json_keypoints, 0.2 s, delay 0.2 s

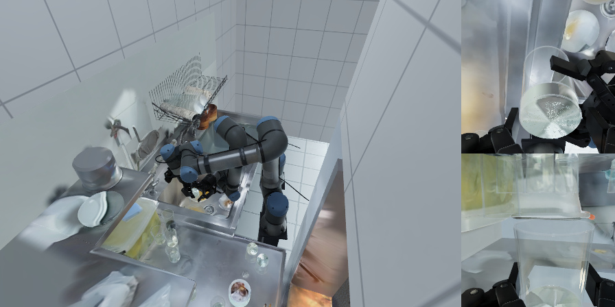R 461 188 554, 41 91 -1, -91 41 0, 61. L 454 181 595, -34 0 -94, -1 -100 0, 67. Camera 145 985 1604, 10 -75 -66, -99 -13 0
{"right": {"points": [411.8, 78.8, 554.5, 497.5, 172.0, 553.9, 423.9, 204.8, 553.5]}, "left": {"points": [494.7, 181.0, 708.0, 453.5, 137.9, 595.2, 454.2, 224.5, 595.1]}}

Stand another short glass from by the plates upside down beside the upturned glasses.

{"right": {"points": [412.2, 77.4, 554.0, 479.1, 179.0, 553.4, 443.1, 195.0, 553.3]}, "left": {"points": [495.0, 182.0, 707.6, 454.4, 164.8, 594.7, 454.7, 199.6, 594.7]}}
